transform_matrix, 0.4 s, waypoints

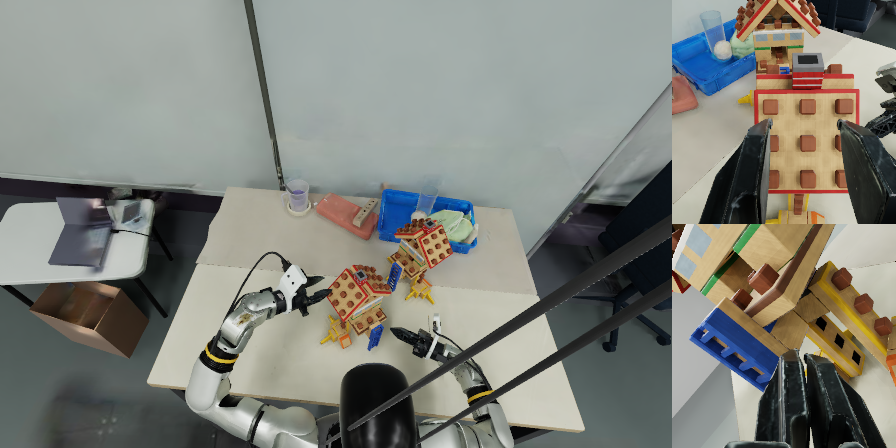R 287 -103 129, 45 89 0, 63 -32 -71, 3. L 304 94 330, 53 -81 -25, -84 -55 -1, 31. Camera -103 78 1016, 66 -1 -75, 2 -100 3
right matrix: 0.633 0.630 0.449 0.287 -0.316 -0.320 0.893 -0.103 0.707 -0.707 -0.004 0.129; gripper: 0.003
left matrix: 0.129 -0.836 0.533 0.304 -0.219 -0.548 -0.807 0.094 0.967 -0.013 -0.254 0.330; gripper: 0.031

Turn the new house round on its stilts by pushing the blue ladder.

right matrix: 0.641 0.628 0.441 0.290 -0.309 -0.314 0.898 -0.094 0.702 -0.712 -0.007 0.126; gripper: 0.002
left matrix: 0.129 -0.836 0.533 0.304 -0.219 -0.548 -0.807 0.094 0.967 -0.012 -0.254 0.330; gripper: 0.030
